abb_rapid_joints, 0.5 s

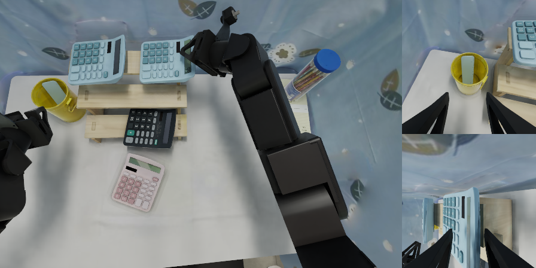R joints -44 8 24 -66 -68 -26 59, 625 -66 217, 48 63 -62, -4 -69 -73, 41. L joints 26 -45 -45 105 48 52 -37, 500 307 194, 81 13 -57, 16 -99 1, 49. Camera 296 -26 663, 26 -10 -96, -9 -99 8
T_ROB_R: MoveAbsJ [-44.1,8.0,24.2,-66.3,-67.9,-25.7,58.6], vmax, fine, tool0;
T_ROB_R: g_MoveTo 40.9;
T_ROB_L: MoveAbsJ [25.5,-44.8,-45.3,105.3,47.8,52.3,-36.8], vmax, fine, tool0;
T_ROB_L: g_MoveTo 49.0;

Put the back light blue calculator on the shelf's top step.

T_ROB_R: MoveAbsJ [-43.0,10.6,23.4,-71.5,-68.0,-27.8,61.6], vmax, fine, tool0;
T_ROB_R: g_MoveTo 41.6;
T_ROB_L: g_MoveTo 50.3;
